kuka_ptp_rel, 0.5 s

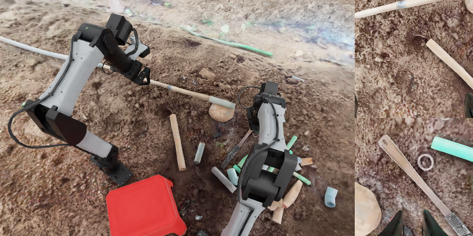R joints 17 124 111 -57 4 62, 483 -130 485, 34 3 -94, -66 -70 -26, 19. L joints 13 77 96 -84 7 10, 272 308 669, 44 -2 -90, 2 -100 3, 98. Camera -76 -145 1186, 45 35 -82, 61 -80 0

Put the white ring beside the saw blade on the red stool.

R: PTP_REL {A1 -2.38, A2 12.07, A3 11.93, A4 -7.04, A5 -0.32, A6 5.44}
R: GRIP(18.2)
